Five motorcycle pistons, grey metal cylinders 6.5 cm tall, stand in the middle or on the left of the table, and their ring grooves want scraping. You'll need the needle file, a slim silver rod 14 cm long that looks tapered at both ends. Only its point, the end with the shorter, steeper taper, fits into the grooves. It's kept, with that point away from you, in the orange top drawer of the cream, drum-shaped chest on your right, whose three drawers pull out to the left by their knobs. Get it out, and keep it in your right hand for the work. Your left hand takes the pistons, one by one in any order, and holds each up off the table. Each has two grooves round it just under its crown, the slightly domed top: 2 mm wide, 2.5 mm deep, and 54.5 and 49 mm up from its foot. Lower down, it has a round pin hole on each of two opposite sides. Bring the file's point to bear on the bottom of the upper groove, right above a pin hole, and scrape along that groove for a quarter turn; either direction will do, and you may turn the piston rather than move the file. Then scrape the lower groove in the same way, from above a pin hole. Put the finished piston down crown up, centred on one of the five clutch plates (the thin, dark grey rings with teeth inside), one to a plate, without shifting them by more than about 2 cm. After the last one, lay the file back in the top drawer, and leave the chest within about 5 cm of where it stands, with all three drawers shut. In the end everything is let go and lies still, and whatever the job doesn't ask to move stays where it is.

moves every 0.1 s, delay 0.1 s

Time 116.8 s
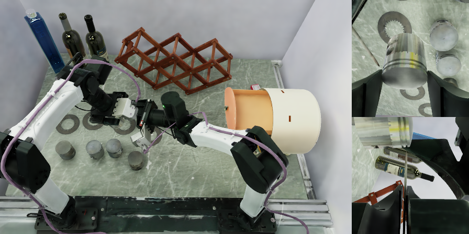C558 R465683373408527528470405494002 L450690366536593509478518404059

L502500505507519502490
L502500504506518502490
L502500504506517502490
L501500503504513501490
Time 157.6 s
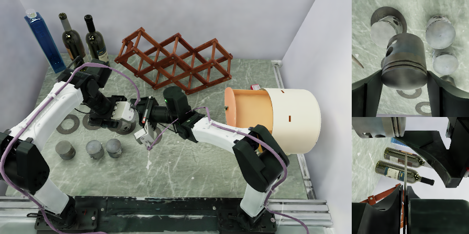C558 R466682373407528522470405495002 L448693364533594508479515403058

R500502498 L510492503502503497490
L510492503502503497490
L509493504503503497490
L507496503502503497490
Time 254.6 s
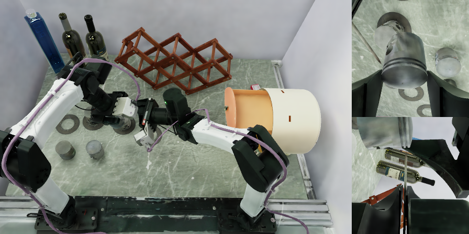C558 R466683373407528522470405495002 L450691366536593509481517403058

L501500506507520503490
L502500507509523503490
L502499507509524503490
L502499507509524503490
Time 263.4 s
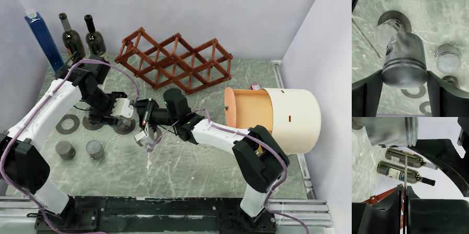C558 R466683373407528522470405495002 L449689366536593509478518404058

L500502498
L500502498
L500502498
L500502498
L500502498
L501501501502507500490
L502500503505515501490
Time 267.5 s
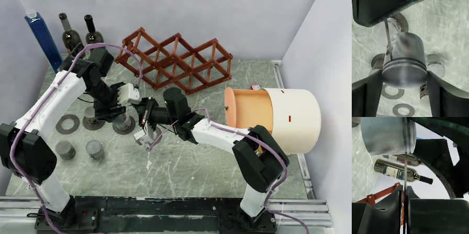C558 R466682373407527523471405494002 L452688368537593509513504401058

R501504498 L499505507482454496490
R501504498 L498505507482454496490
R501503499 L499504507481454496490
R501502499 L498501507482454496490
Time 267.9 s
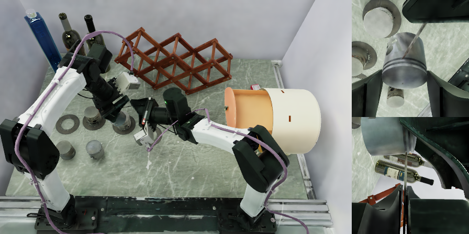C558 R466682373407528522470405494002 L451688368536593509552488416058

L498500507481454496490
L499500506483459496490
L499500506485463496490
R501502500 L500501505488472497490
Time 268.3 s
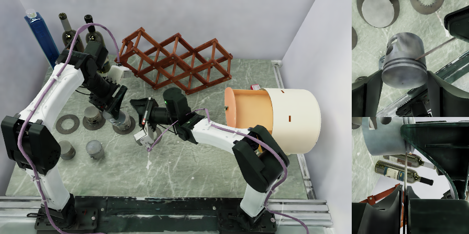C558 R466682373406528522470405494002 L450688369536593509580475446058

R501503500 L500502505491479498490
R501503500 L500503506494487498490
R501503500 L500503506496492499490
R501503500 L500503507497495499490
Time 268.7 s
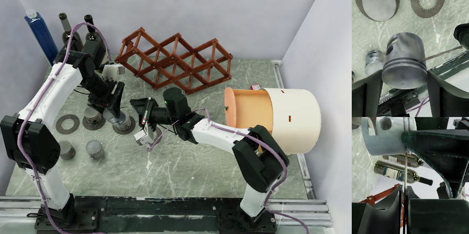C558 R466682373406527522471405494002 L450688369535593509588470464058

R501503500 L500504507498496499490
R501503500 L500503507498497499490
R501503500 L500503507
L500501506
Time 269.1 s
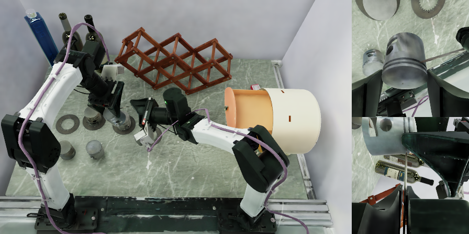C558 R466683373407528522470405494002 L450689369535593508589469468058

L501499503
L501498501
L501498500
L501498500
L501498500
L501498500
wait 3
L493502497
L485506495
L472511492
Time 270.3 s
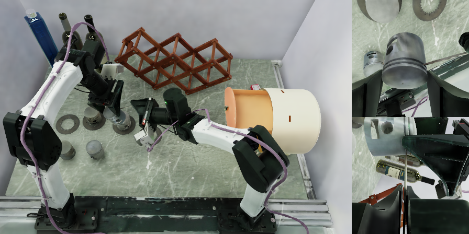C558 R466683373407528523470405495002 L450689371536593509589468469058

L459516488500501502490
R510498505499501501499 L449515491499502507490
R521496510497502502499 L445512497498503511490
R536496515494503502499 L436512506496504516490
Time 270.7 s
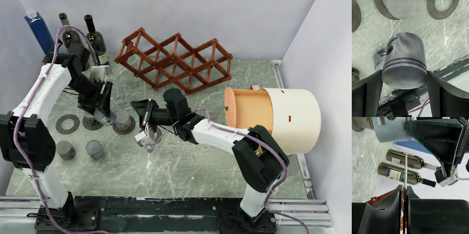C558 R467684372406529520469405496002 L439692372537592510590467471058

R548492520492504503499 L424514511493504521490
R545485518494504504499 L414519514490503525490
R535482512496502505499 L408524511487503527490
R518485503498500504499 L417523503485504526490
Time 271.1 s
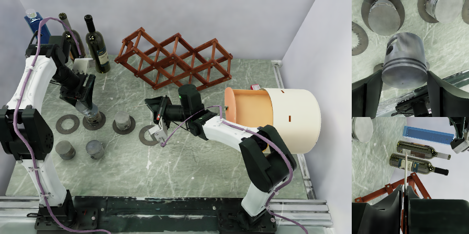C558 R479686378407530522470405506002 L420693381526596514594479472058

R509490500 L427520499485504524490
R505491500 L445524492486505520490
R505489501 L457529488487504516490
R505489503 L472543484488504512490
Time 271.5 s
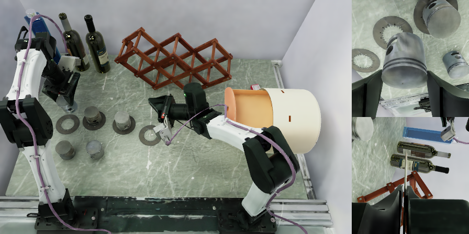C558 R481685377406529520472404508002 L401699388510599510596493472058

R505489503 L479556483489503510490
R505489503 L484559484490503509490
R503491502 L486549487492502508490
R502496501 L486530492495502508490
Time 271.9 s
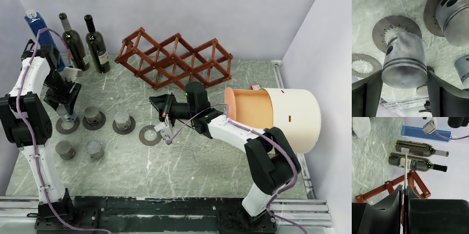C558 R482683378406528521473404507002 L399712385507600503596494471058

R500499501 L486519492495502508490
L487515487493502508490
L487513483491502507490
L488513480490501507490
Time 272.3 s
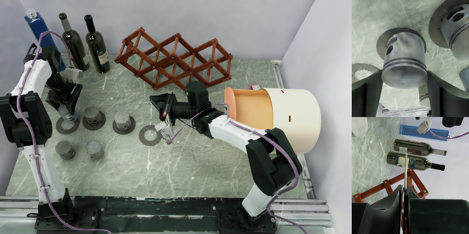C558 R482682378406528521473404507002 L398715388506599508596496471058

L489513479490501507490
L490512481490501506490
L491508486493501505490
L493502492496501504490
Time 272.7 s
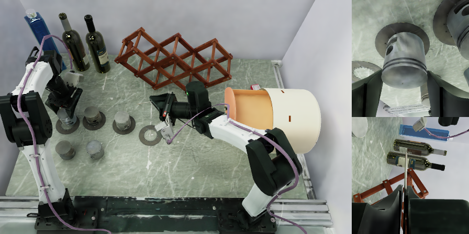C558 R482682378406528521473404507002 L397718385503600503595498470058

L496499494498500502490
L499497497
L500497498
L501497499
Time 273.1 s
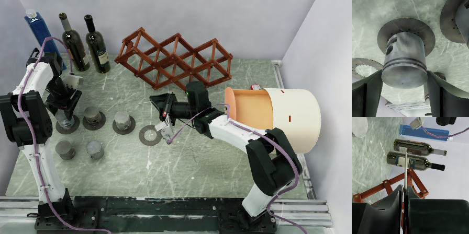C558 R482682378406528521473404507002 L395719384500600500595500469058

L501498500
L501498500
L501498501
L501498501
L501498501
L501498501
L501498501
L501498501
L501498501
L500500500
L498502499
L498505499
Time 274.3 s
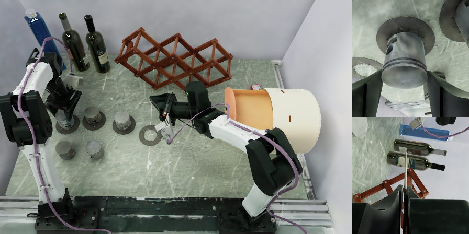C558 R482682378406528521473404507002 L395719383500600499595499469058

L498505501
L499504504
L499504505
L499503505
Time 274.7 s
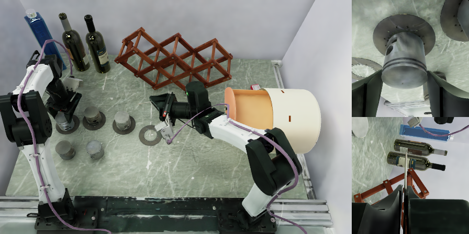C558 R482683378406528521473404507002 L395721382501600497595499470058

L499502504
L499501504502501500515
L500501503501501500515
L500500503501501500514
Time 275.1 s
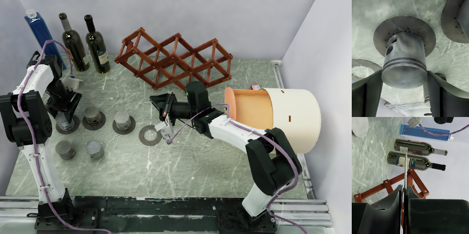C558 R483683378406528521473404507002 L395721382501600498595499470064

L500500503
L500500503
L499500503
L500500503
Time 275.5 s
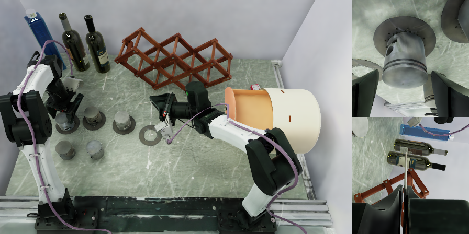C558 R483683378406528521473404507002 L395721382501600498595499470071

L500500503
L500500503
L500500502
hold
hold
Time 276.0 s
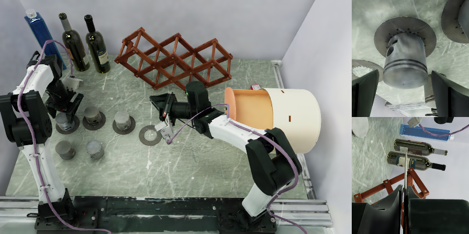C558 R483683378406528521473404507002 L395721382501600498595499469071

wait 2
L500487501
L500474501
L503465498500501500511
L507463490499502500511
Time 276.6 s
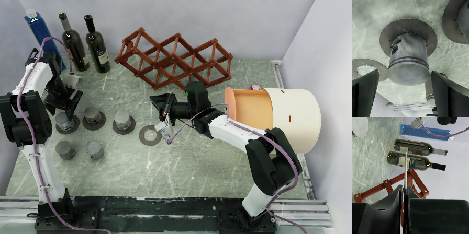C558 R483683378406528521473404507002 L394718385500600502595501469073

L517474477496508500508
L524481469496512500500
L540490458496521500500
L551498448496527500500
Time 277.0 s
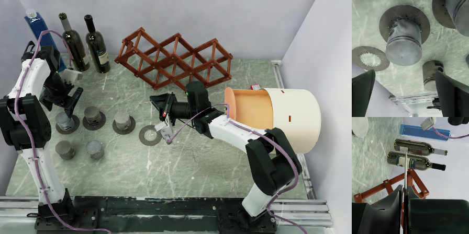C558 R483683378406528521473404507002 L398709381500600502593501463082

L557502445497532500500
L559503448500535500500
L555504453501533500500
L552506456501531500500
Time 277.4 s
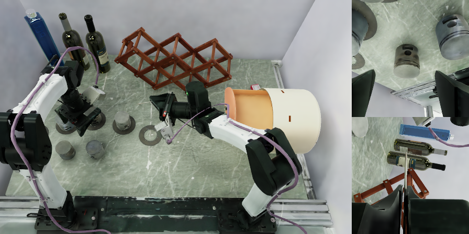C558 R482683378406528521473404507002 L416708362500600499576499435082

L539506466500524500500
L529507473499518501500
L514507485498510501500
L505508491498505501500
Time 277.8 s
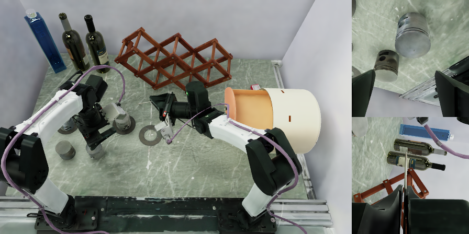C558 R482683378406528521473404507002 L429707352501600501557501418082

L500507495498502501500
L500507495
L500506494497501501500
L499506494497501501500
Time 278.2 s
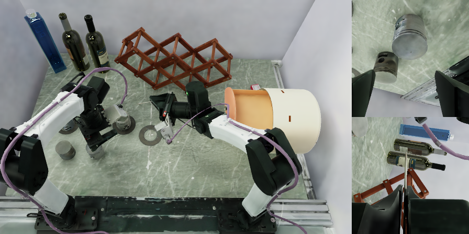C558 R482683378406528521473404507002 L430708352501600502555501416082

L499505495
L500504496
L501502498
L500502498
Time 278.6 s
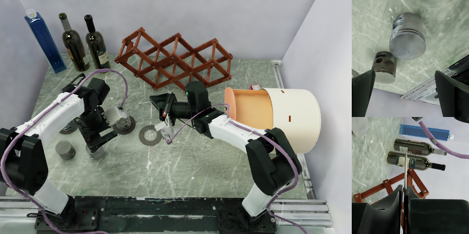C558 R482683378406528521473404507002 L430709350500600500554500416082

hold
hold
hold
hold
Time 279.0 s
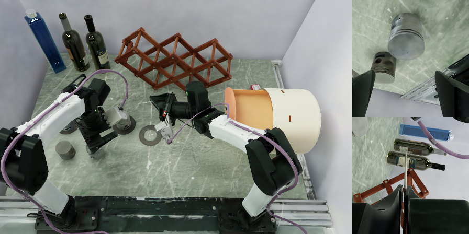C558 R482683378406528521473404507002 L430709350500600500554500416082

L500510500
L501520501
L501528501
L502531504
L502529506
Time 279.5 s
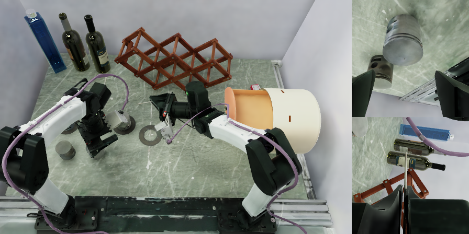C558 R482683378406528521473404507002 L430714349500600498554498416082

L503526508
L502517508
L502510508
L502504507
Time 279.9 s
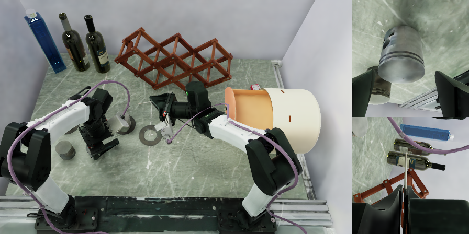C558 R482683378406528521473404507002 L430721349500600498554498416082

L501503505
L501503503
L500503503
L500502502
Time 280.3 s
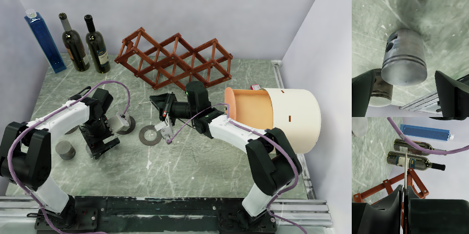C558 R482683378406528521473404507002 L430721350500600499554499416082

hold
hold
hold
hold
L500500500500499500460
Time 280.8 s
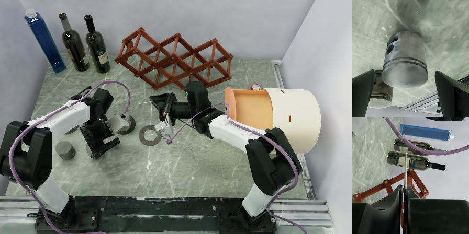C558 R482683378406528521473404507002 L430722350500600499554499416082

L500500500500499500460
L500500500500499500460
L500500500500499500460
L500500500500499500460
